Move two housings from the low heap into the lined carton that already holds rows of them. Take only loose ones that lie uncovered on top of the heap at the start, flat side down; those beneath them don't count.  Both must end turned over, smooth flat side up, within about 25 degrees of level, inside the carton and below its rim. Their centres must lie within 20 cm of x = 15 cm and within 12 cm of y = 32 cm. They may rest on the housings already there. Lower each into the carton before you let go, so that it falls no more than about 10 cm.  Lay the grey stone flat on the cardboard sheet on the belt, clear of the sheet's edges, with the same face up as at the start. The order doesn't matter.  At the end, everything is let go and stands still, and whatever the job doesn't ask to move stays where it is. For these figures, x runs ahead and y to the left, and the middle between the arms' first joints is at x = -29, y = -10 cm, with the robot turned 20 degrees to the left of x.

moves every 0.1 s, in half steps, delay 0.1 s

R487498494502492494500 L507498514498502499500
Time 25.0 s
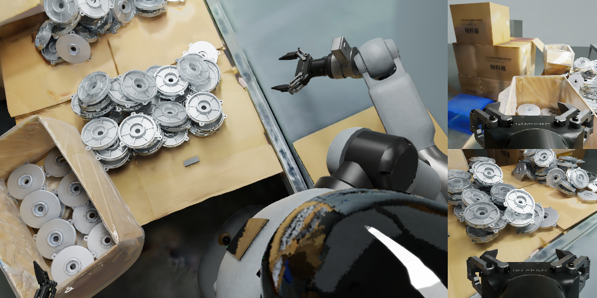C572 R543714380423559523526497596102e632681282 L393676238441529575579500562102e509681133

R473498488505484488500 L512494526500504497500
R457494482506476484494 L520488545501506496493e462476474
R450494479507472480494 L522488552499508494493e450466466
R446492478510470479492 L529490556497510495491
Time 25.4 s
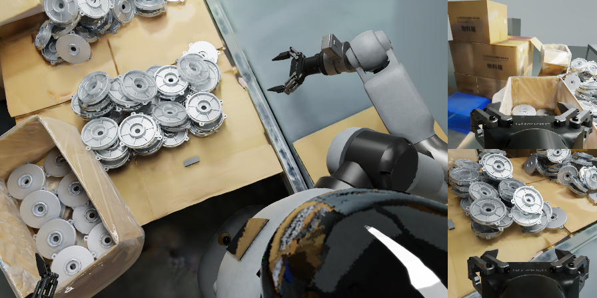C572 R535713378428568513509490599097e635676293 L397675247445532577581497559096e502679131

R444492477510470479495 L526488553498508496494
R447494476508470478494e514448595 L526486556499508494492e442476482
R447494476510468479500e511440603 L526486556499508494495e434464476
R447496476508468478493 L529490553498508496493
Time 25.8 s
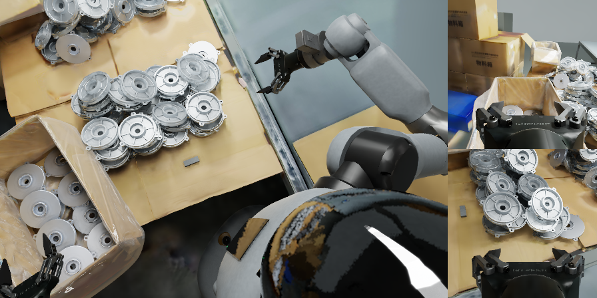C572 R526712374436577505490485598091e637668309 L401672256450534579583495555088e492676128

R447498476508470478495 L529490553499508494495
R446496478510470479493 L528488554499510494492e424464491
R448498478510470479495 L525488555498510496494e417456490
R448498478508470478492 L526490553497508495492
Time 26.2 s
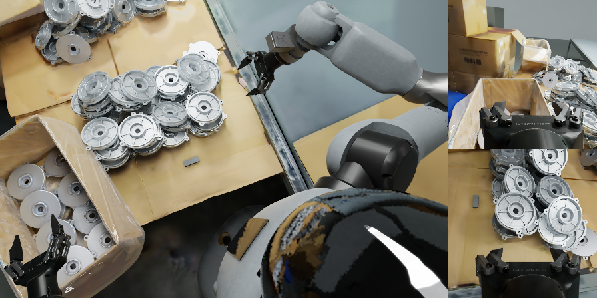C572 R514712369450587497464483592082e631648334 L406670268456537582586491550079e476669127

R451498480508470478494e448368621 L526490553497508495495
R453500484509470476491e414244634 L528488554498508496493e417446503
R458504488511470475494 L526490553499508494495e410422498
R470512496514470470491e327238579 L526492550497508495492
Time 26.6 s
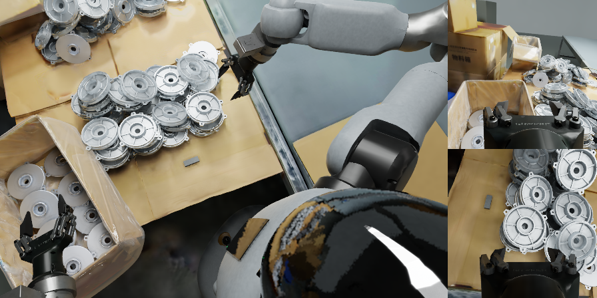C572 R503710365460591492447484584074e617621352 L411668277461539584588488546073e461660129

R468518489514468470494e327344551 L521492549497508495494
R469514484508476481494 L521490549498508496492e411386516
R474508491505484488500 L521492549498506496495e414376522
R480506493503488490500 L518496547495506496493
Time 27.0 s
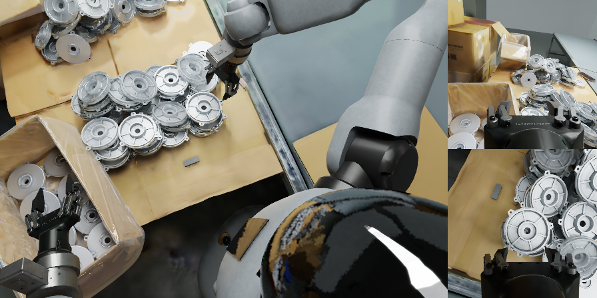C572 R498713362476597493432488572067e591591361 L416665288467541585590486541064e445648133

R478504492503488490500 L520494548497506495495
R480504493502488491500 L525488555501508493492e465572564
R484504494502490494500e447474498 L523488550501508493494e464540559
R491502498503496497500e464478496 L511494530
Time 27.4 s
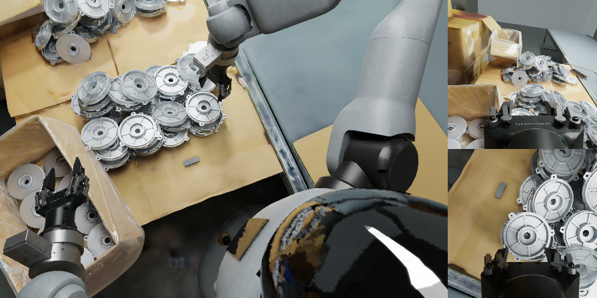C572 R494714361482598493426491566066e580587362 L420664298474544586591483537056e436653144

R496502502503496497500 L509496526500502497495
R494500501501496496500 L512496526500504497500e476498529
R494502498 L514496527501504496500e474484525
R494500498501498498500 L507498519
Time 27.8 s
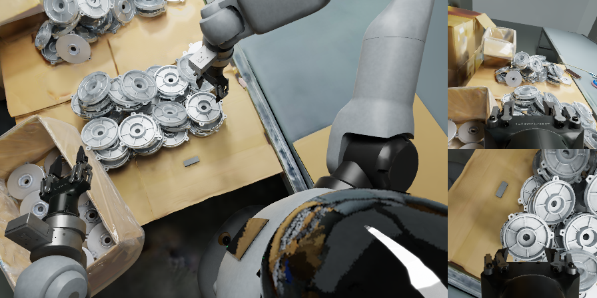C572 R493714361484599494424492564066e576585362 L422662303476544587592481535052e433655150

R497502500 L505500512498502499500
R494500501501498498500e481488495 L507498511e485478508
R494500501e478486495 L504498511500502497500e482470506
R496500502501496498500 L505500509
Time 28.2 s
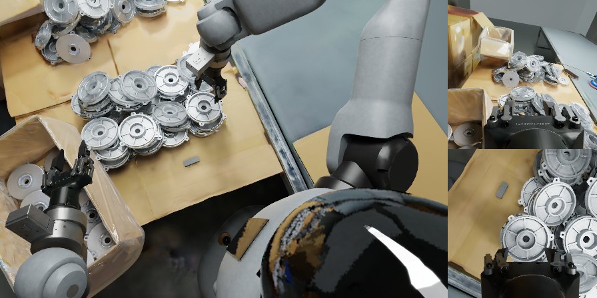C572 R492714360485599494423493563066e573584361 L423662305477544587592480534052e430652152

R497502500 L505502509
R497502500501498498500 L507500511500502497500e487482510
R496502499 L507500511e485474508
R496500499 L499500504
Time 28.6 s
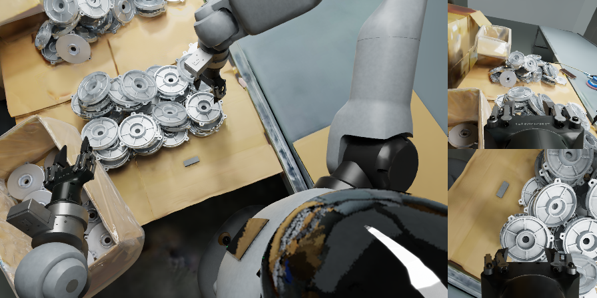C572 R491714360486599494422493562066e571582361 L424661308479544587592479533052e428650153

hold
Re490492497
Re490492497
hold
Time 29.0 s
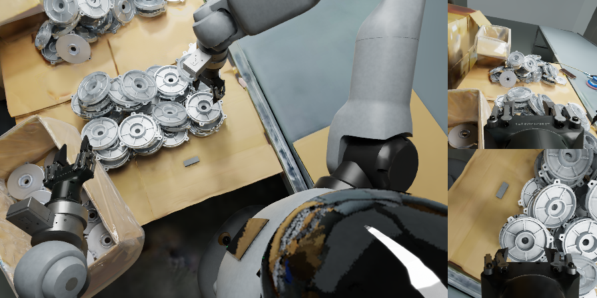C572 R491714360486599494422493562066e570582361 L425662308479545587592479533052e427649154

hold
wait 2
R498514499498498499500
R496528499497498497500
R494544498494500498500
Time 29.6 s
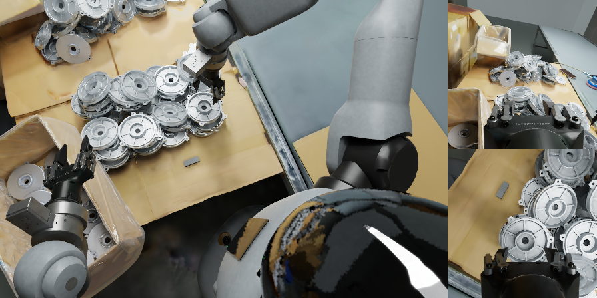C572 R491717360487599493421494562066e567583361 L424662308479545587592479533052e427648154

R493550496494500498500
R495546496
R493538496497498500500
R494526498497500500491
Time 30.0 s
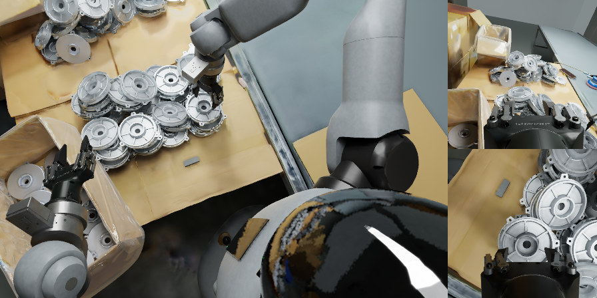C572 R490726359488599490421496561066e562587363 L424662308479545587592479533052e427648154

R497520500500500500491
R496510499500500500469
R498506499500500500474
R497502500500500500482
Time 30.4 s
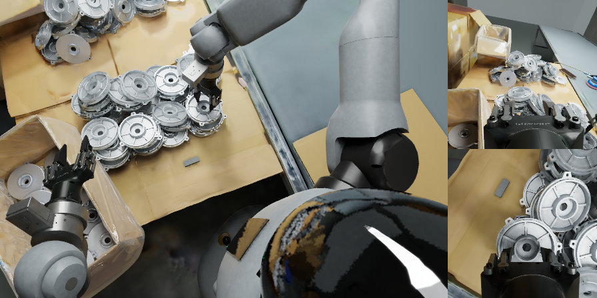C572 R489728359488599490421497562048e561589364 L424662308479545587592479533052e427648154

R498502499500500500486
R498502499500500500486
R498502499500500500486
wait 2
R500492500
R501482498
R493462496499500504490
R482450493498500509490
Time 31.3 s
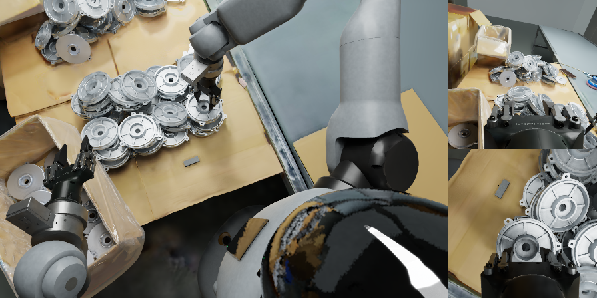C572 R489725359487599490421496561048e563588364 L424662308479545587592479533052e427648154

R462442484495500519490e554498501
R444438474491500526490e561510504
R429436467490500534490
R419438463489500538490
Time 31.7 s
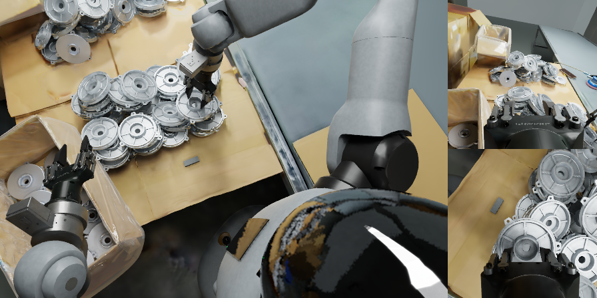C572 R479714355471595485423486562048e572589364 L424662308479545587592479533052e427648154

R418438460488500539490
R420440462488500539490
R421442460489500538490
R421442460489500538490
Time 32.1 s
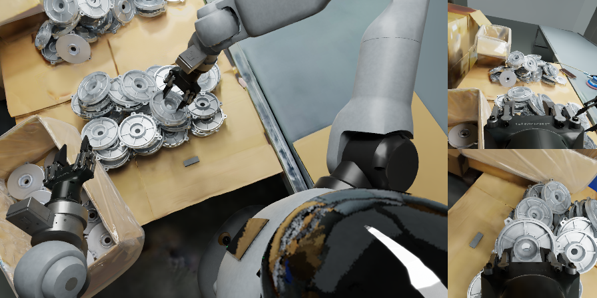C572 R460701346444580478430468564048e579594365 L424662308479545587592479533052e427648154

R421440460489498538490e514538512
R423442461489498538490e507538511
R420442462488500539490
R421442460488500539490
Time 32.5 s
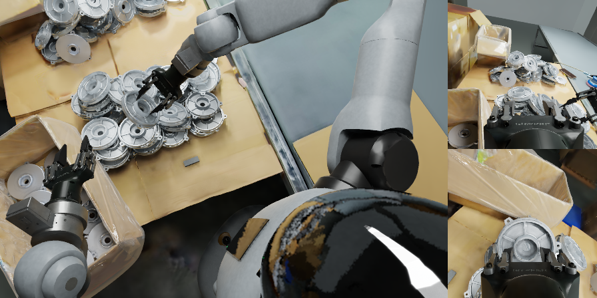C572 R444689339424559472441455567048e578600367 L424662308479545587592479533052e427648154

R423442461489500538490
R421442460489498538490
R424444463489498535490
R426448467490500534490
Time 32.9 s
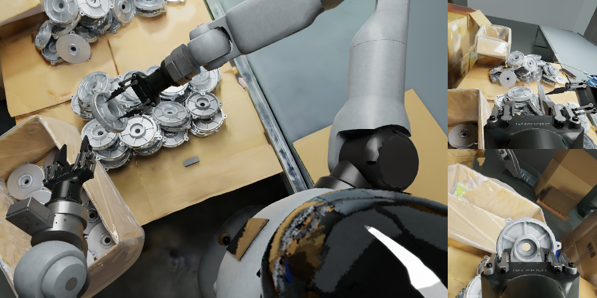C572 R429678331412535468454447571048e571605369 L424662308479545587592479533052e427648154

R438454471493500530490
R450462476492498525490
R473478488497500513490
R488490498
